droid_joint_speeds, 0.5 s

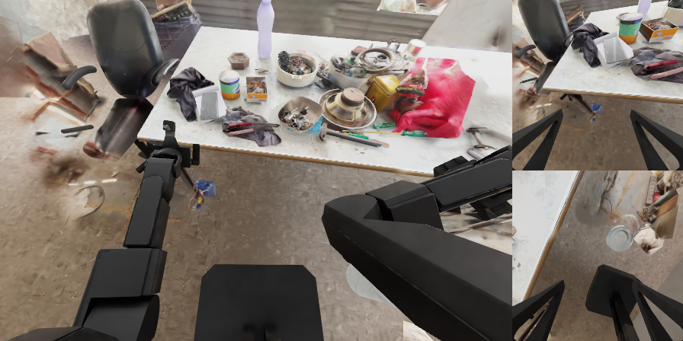R joints -34 -5 -69 -96 34 4 89, 421 -501 148, 8 -23 -97, -94 -35 1, 99. L joints 5 -8 1 86 0 0 -34, 607 274 105, 85 10 -52, 2 -99 -15, 99. Torso joints 0. Base. Camera 218 25 615, 50 0 -86, 0 -100 1

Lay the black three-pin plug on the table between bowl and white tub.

[0.00, 0.00, 0.00, 0.00, 0.00, 0.00, 0.00, 0.01, 0.00, 0.00, 0.00, 0.00, 0.00, 0.00, 0.00, 0.01, 0.000, 0.048, 0.017, 0.039]
